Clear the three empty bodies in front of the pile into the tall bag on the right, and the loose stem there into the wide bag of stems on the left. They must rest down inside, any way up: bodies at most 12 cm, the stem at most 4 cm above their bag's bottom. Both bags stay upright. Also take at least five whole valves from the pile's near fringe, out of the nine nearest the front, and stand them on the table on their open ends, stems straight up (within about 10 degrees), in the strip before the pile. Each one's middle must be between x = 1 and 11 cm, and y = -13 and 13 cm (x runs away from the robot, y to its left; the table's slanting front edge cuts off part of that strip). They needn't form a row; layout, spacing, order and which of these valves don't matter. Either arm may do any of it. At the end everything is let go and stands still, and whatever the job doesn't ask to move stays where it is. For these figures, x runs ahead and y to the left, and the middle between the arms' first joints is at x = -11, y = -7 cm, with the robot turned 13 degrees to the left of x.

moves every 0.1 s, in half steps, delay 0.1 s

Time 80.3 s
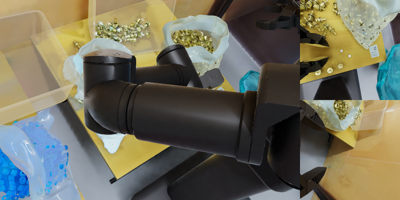C559 R652677456432556547556499583094e689637341 L584712365533592522539508408029e510608309

L487502531498532524500e528480565
L489502529498532524500
L489502531499532526500
L487502533503532526500
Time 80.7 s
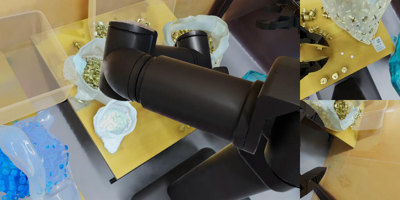C559 R652677456432556547556499583094e689637341 L583713371521597514515511402029e517604323

L489502531503532526500
L487502531505532527500
L489500531508532525500e531490531
L486502517503518514500e513504507
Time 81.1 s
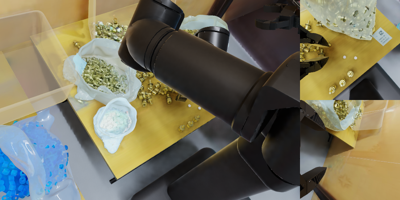C559 R652677456432556547556499583094e689637341 L582713377506599514488515402029e525599335

L493504509503512510500
L494504516505518513500
L496500518505518513500
L491500513505512511500e504508498
